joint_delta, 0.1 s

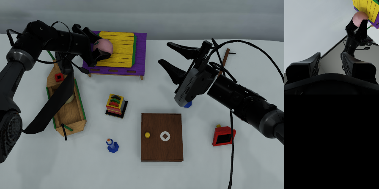R joints 11 119 -67 -50 -57 -16, 472 -29 265, 56 83 -5, -58 35 -74, 41. L joints -1 145 -118 -48 55 -95, 564 162 126, 32 -62 -71, -88 -47 2, 53. Camera 163 18 791, 36 2 -93, 6 -100 0

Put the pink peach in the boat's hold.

R500500500500500500501 L518445510543561475496
